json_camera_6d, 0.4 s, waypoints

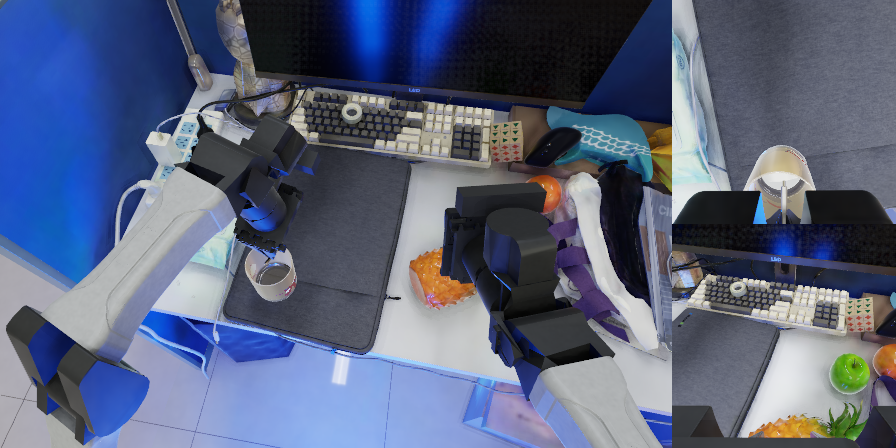R 184 30 636, -3 -50 87, 100 -6 0, 39. L -105 48 690, 11 27 96, 92 33 -20, 3. Camera 763, -2 -48 -88
{"right": {"position": [0.184, 0.030, 0.636], "rotation": [-0.052, -0.864, -0.501, 0.998, -0.062, 0.004], "gripper": 0.039}, "left": {"position": [-0.105, 0.048, 0.690], "rotation": [0.366, -0.905, 0.217, 0.925, 0.327, -0.195], "gripper": 0.003}}

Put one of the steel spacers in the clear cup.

{"right": {"position": [0.184, 0.030, 0.636], "rotation": [-0.053, -0.865, -0.500, 0.998, -0.063, 0.003], "gripper": 0.039}, "left": {"position": [-0.111, 0.079, 0.727], "rotation": [0.376, -0.876, 0.302, 0.923, 0.323, -0.210], "gripper": 0.000}}
